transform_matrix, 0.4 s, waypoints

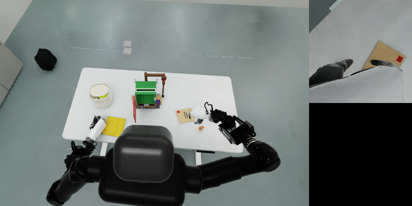R 355 -267 51, -18 24 -95, 72 69 3, 35, tips -25 133 202, -32 183 214, -39 127 163, -60 130 156, -82 134 150. L 359 363 -11, 69 46 -56, 56 -83 1, 33, tips 28 112 189, 30 181 200, 37 127 148, 58 132 141, 79 136 135. Camera -81 -48 1099, 47 2 -88, 4 -100 -1
right matrix: -0.668 0.721 -0.182 0.355 0.682 0.692 0.237 -0.267 0.297 0.034 -0.954 0.051; gripper: 0.035; thumb: -0.025 0.133 0.202; index: -0.032 0.183 0.214; middle: -0.039 0.127 0.163; ring: -0.060 0.130 0.156; little: -0.082 0.134 0.150
left matrix: 0.464 0.559 0.687 0.359 0.319 -0.829 0.459 0.363 0.826 0.006 -0.563 -0.011; gripper: 0.033; thumb: 0.028 0.112 0.189; index: 0.030 0.181 0.200; middle: 0.037 0.127 0.148; ring: 0.058 0.132 0.141; little: 0.079 0.136 0.135

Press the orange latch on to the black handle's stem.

right matrix: -0.521 0.834 -0.181 0.347 0.786 0.552 0.278 -0.325 0.332 0.003 -0.943 0.021; gripper: 0.040; thumb: -0.025 0.133 0.201; index: -0.032 0.182 0.214
left matrix: 0.463 0.560 0.687 0.359 0.320 -0.828 0.460 0.363 0.826 0.007 -0.563 -0.008; gripper: 0.016
